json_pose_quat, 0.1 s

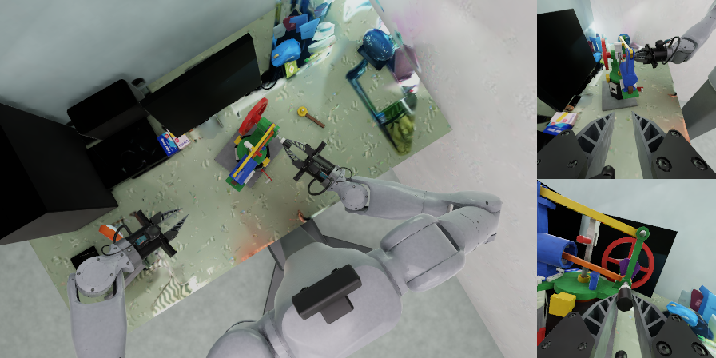R 347 -122 151, 93 37 -2, 36 -90 26, 17. L 313 232 248, 17 -80 -58, -98 -21 1, 22. Camera 247 5 1154, 4 -2 -100, -50 -87 0
{"right": {"position": [0.347, -0.122, 0.151], "rotation": [0.039, -0.676, -0.225, -0.700], "gripper": 0.017}, "left": {"position": [0.313, 0.232, 0.248], "rotation": [0.291, 0.691, -0.557, 0.357], "gripper": 0.022}}

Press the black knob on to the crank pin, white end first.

{"right": {"position": [0.351, -0.120, 0.152], "rotation": [0.039, -0.676, -0.223, -0.701], "gripper": 0.000}, "left": {"rotation": [0.291, 0.692, -0.557, 0.356]}}
